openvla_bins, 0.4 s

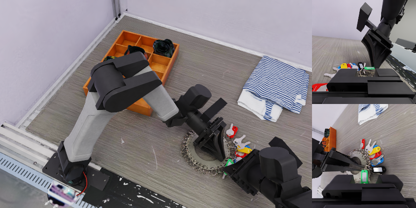R 207 197 690, -18 -15 97, 69 68 24, 18. L 200 164 742, 69 68 -25, -67 46 -58, 12. Camera 719, 1 -57 -82

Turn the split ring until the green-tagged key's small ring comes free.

128 128 128 128 129 127 0 133 134 124 128 129 128 43
